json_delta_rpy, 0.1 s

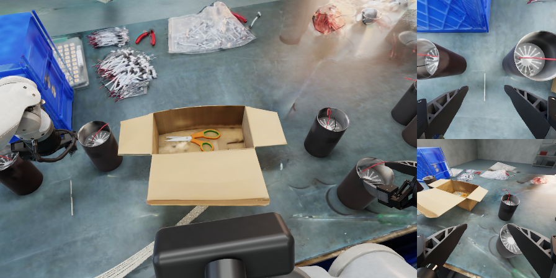R 250 -405 267, 74 32 -60, 38 -92 -2, 82. L 469 382 175, 18 13 -98, 20 -98 -9, 72. Camera -4 21 849, 57 -8 -82, -14 -99 0

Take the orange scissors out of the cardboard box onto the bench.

{"left": {"position": {"x": 1.9, "y": -0.7, "z": 6.7}, "rotation": {"roll": 0.0, "pitch": 0.2, "yaw": 0.0}}}
